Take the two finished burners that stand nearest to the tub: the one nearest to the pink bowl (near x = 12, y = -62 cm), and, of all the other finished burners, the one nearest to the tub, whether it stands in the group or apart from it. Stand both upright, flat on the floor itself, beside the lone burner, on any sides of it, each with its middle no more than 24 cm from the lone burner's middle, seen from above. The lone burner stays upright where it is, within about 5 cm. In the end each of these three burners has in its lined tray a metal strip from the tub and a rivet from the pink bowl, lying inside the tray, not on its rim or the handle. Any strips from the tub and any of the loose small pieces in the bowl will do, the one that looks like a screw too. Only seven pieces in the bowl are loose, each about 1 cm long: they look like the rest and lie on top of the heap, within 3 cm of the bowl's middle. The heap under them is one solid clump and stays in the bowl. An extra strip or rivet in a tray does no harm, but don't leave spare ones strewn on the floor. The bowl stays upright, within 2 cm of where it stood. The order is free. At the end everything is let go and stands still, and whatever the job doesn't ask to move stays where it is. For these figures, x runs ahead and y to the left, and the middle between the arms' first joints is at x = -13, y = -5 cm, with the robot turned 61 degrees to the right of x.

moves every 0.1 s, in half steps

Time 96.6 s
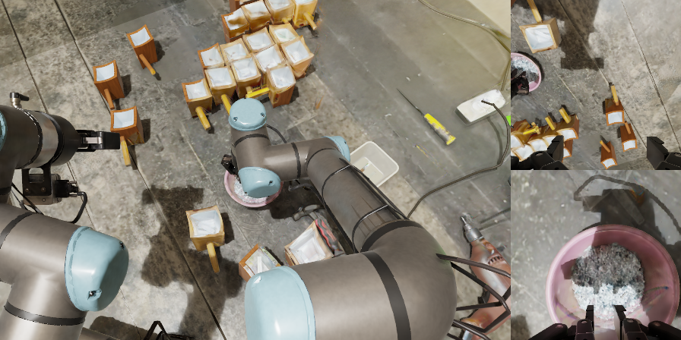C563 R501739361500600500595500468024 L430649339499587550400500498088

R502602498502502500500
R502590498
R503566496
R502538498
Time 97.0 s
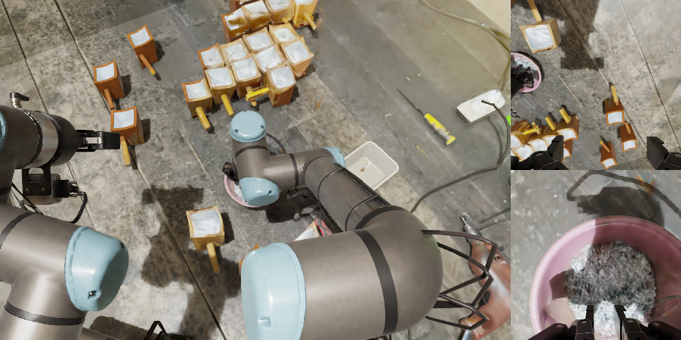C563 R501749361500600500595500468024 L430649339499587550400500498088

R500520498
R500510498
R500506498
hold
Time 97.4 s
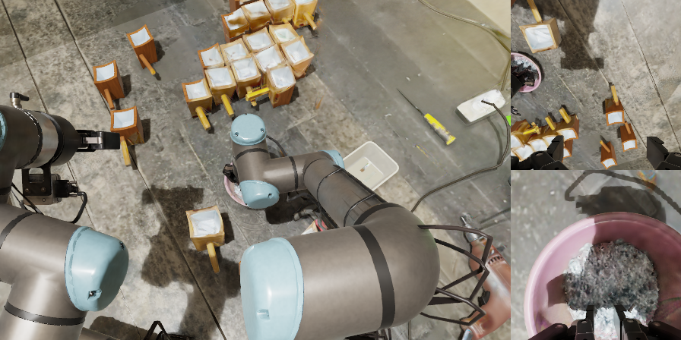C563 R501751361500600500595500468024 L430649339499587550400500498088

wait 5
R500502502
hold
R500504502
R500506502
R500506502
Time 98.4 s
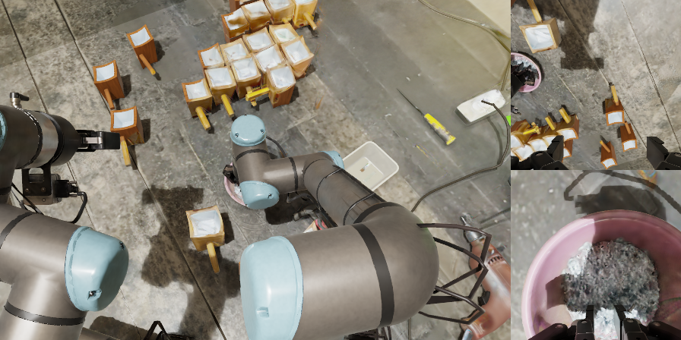C563 R501751361500600500595500467024 L430649339499587550400500498088

R500506502
R500508500
R500506500
R500504500
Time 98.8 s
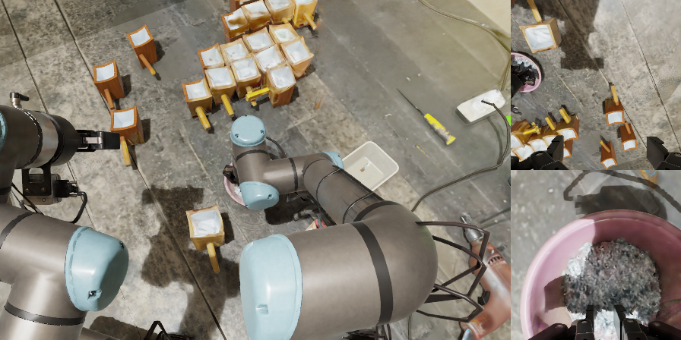C563 R501752361500600500595500467024 L430649339499587550400500498088

hold
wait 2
R500502500500500500491
R500500500500500500491
R500500500500500500486
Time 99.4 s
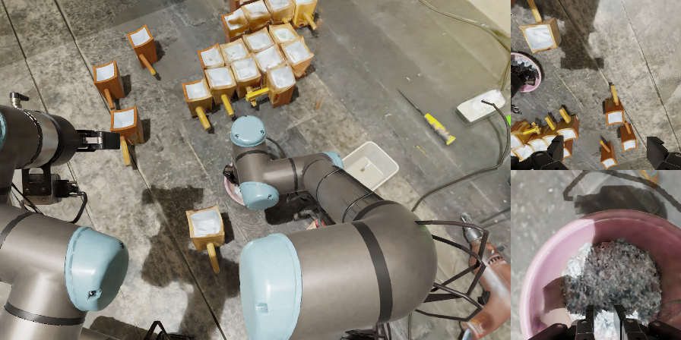C563 R501752361500600500595500467022 L430649339499587550400500498088

R500500500500500500486
R500500500500500500485
R500500500500500500490
R500500500500500500487
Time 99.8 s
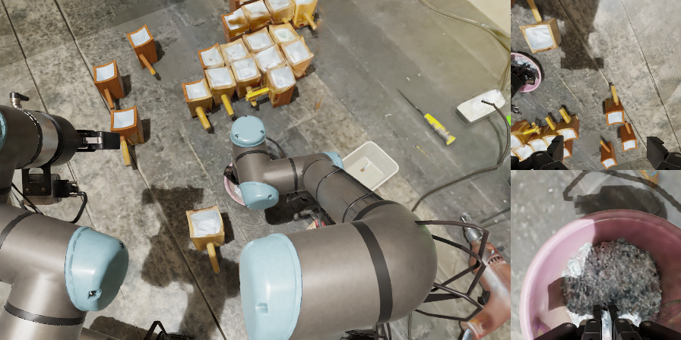C563 R501752361500600500595500467009 L430649339499587550400500498088

R500500500500500500490
R500500500500500500492
R500500500500500500493
R500500500500500500493
hold
R500490500
R500482500
R500460500
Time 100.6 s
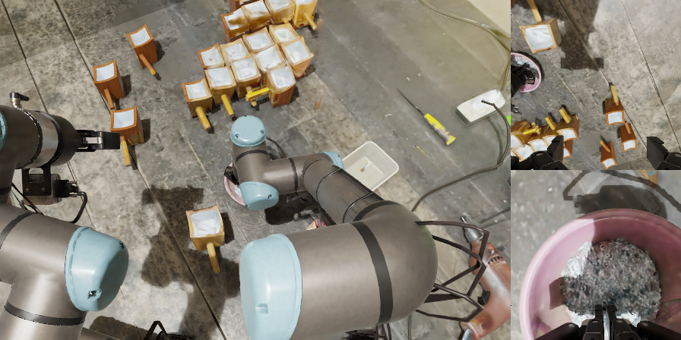C563 R501752361500600500595500467007 L430649339499587550400500498088

R500438500
R487406483500494500493
R474378467500488500493
R459360445500482500493
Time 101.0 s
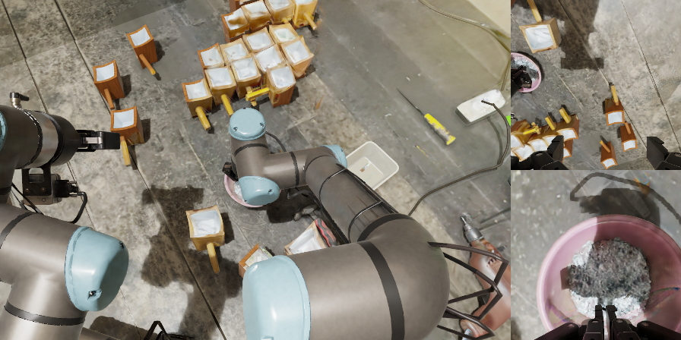C563 R500742359500600500595500469007 L430649339499587550400500498088

R448350431500476500493
R446360429500476500493
R450372431500478500493
R463408448500484500493
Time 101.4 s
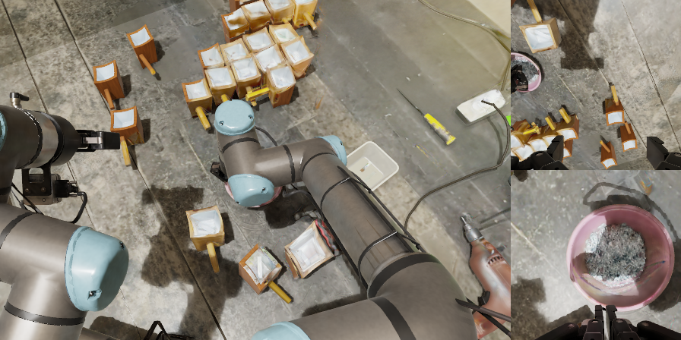C563 R494726351500600500598500478007 L430649339499587550400500498088

R476438467500490500493
R485464481500494500493
R492480490
R495490495
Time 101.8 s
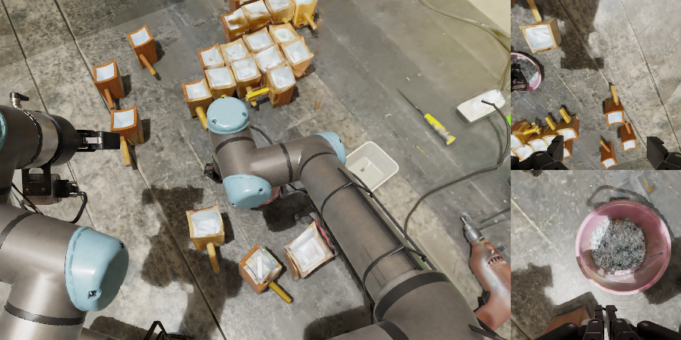C563 R492721348500600499598500481007 L430649339499587550400500498088

R498494498
R498496500
hold
hold
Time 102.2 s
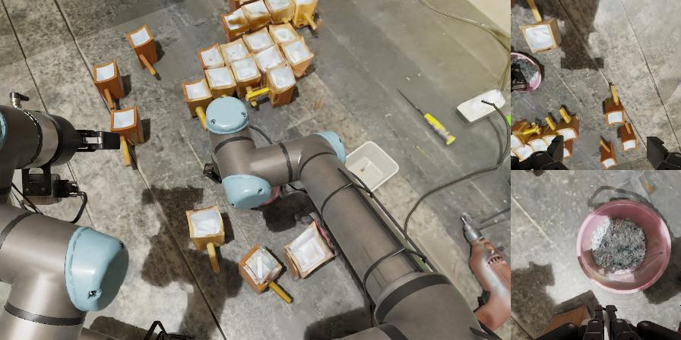C563 R491720348500600500598500482007 L430649339499587550400500498088

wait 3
R469506461500492500493
R412514386500474500493
R389518345500466500493
R403516359500470500493
R434512398500480500493
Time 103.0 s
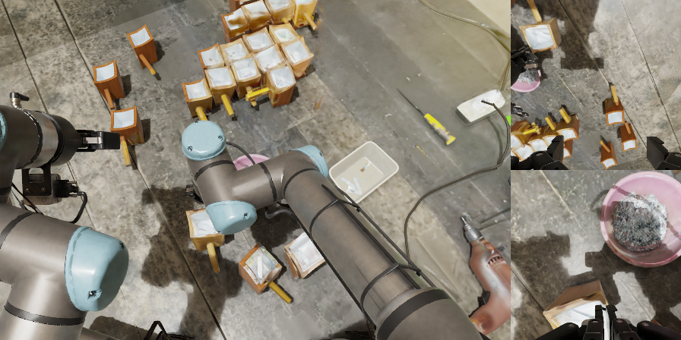C563 R480721334500600500600500493007 L430649339499587550400500498088

R465508440500488500493
R483504470
R493502484
R497502493
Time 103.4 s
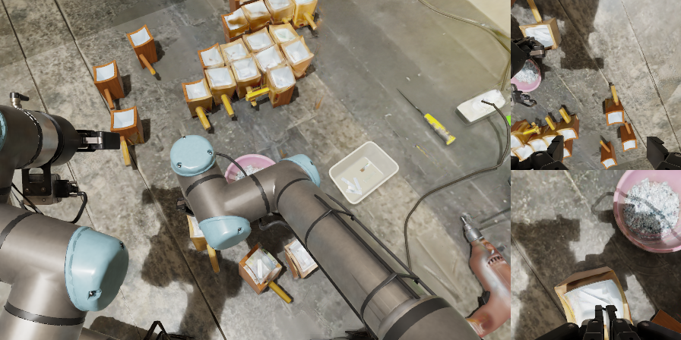C563 R477722329500600500600500497007 L430649339499587550400500498088

R499502496
hold
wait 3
R502510502
R502520502
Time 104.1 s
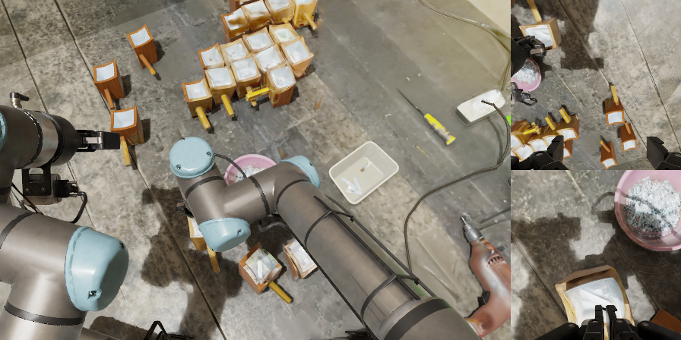C563 R477722328500600500600500497007 L430649339499587550400500498088

R502530502
R502538502500498500493
R502540500
R500542500
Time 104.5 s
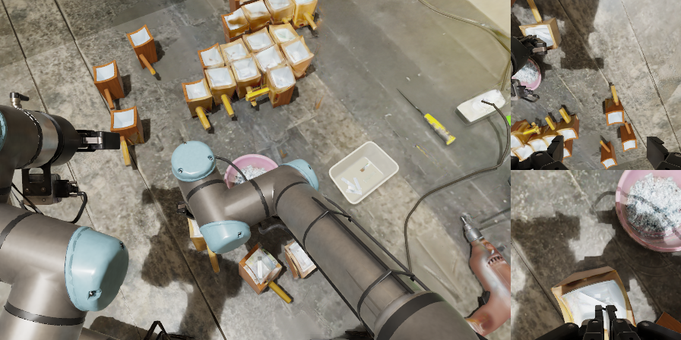C563 R477726328500600500600500497007 L430649339499587550400500498088

R500532500
R500532500
R500530500
R500528500
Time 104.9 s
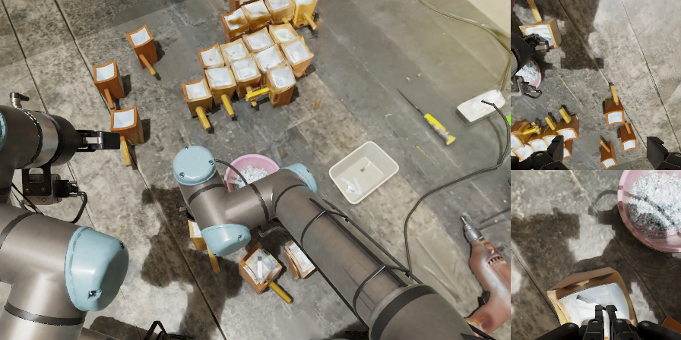C563 R477730328500600500600500498007 L430649339499587550400500498088

R500522500
R500514500
R500508500500500500514
R500504500500500500511
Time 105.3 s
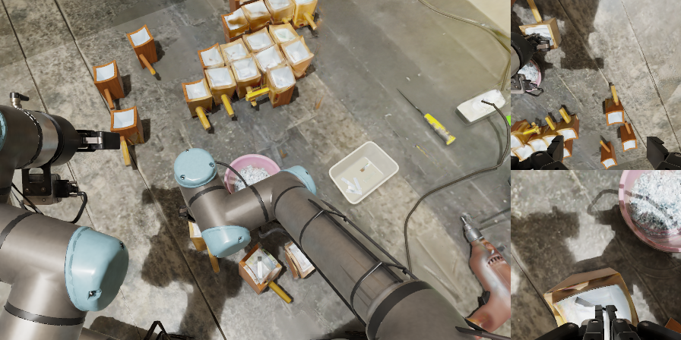C563 R477732328500600500600500498007 L430649339499587550400500498088

R500504500500500500511
R500502500500498500511
R500484500500500500508
R500466500
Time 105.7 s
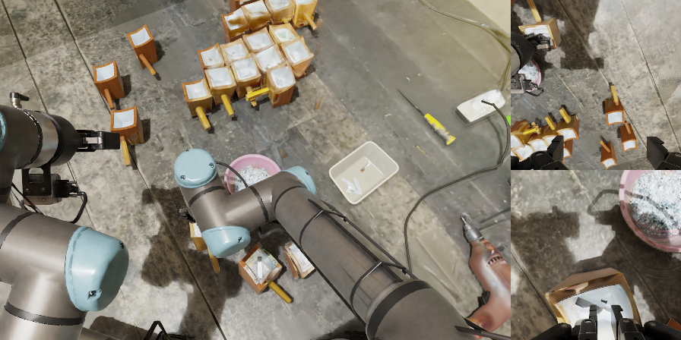C563 R477732328500600500600500498018 L430649339499587550400500498088

R500452500
R500442502
R500454500
R500468500
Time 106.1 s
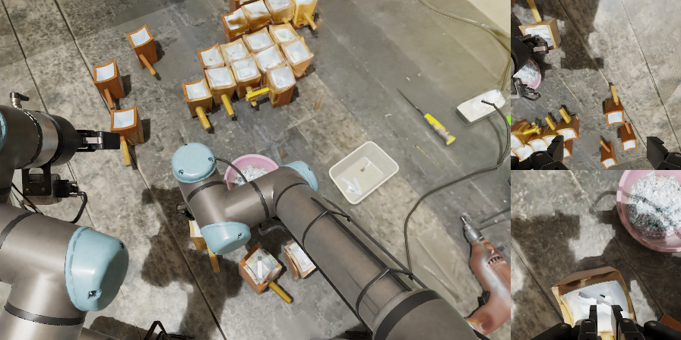C563 R477726328500600500600500498018 L430649339499587550400500498088

R500480500500500500506
R500488502500500500506
R500492502500500500506
R500494502500500500506
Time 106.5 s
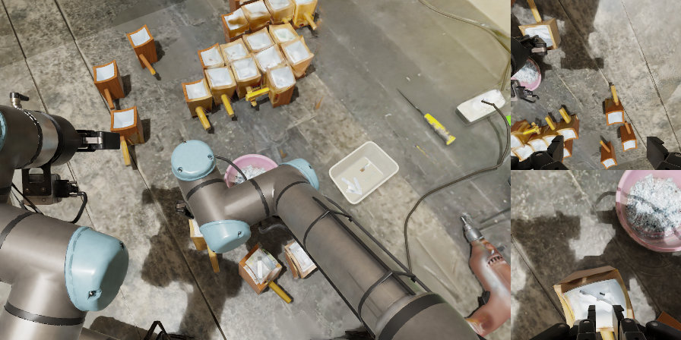C563 R477725328500600500600500498022 L430649339499587550400500498088

hold
hold
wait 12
R517500519
R556502568500496500500
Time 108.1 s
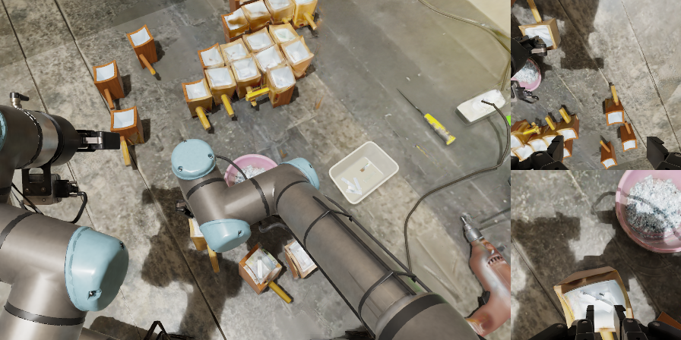C563 R478725329500600500600500498024 L430649339499587550400500498088

R614504628500494500500
R671504673500490500500
R651502649500492500500
R668502646500492500500
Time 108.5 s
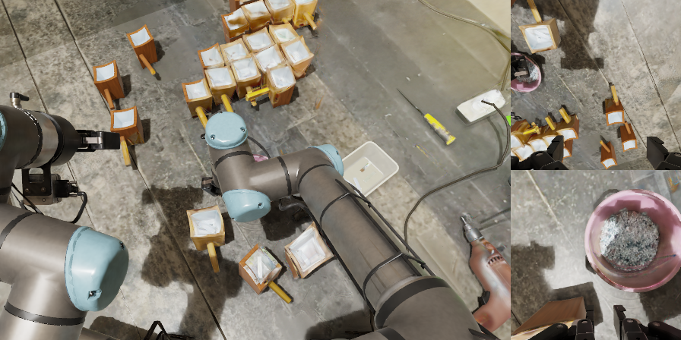C563 R493725346500600499600500501024 L430649339499587550400500498088

R645502615502494500500
R609500582
R571500552
R539498530
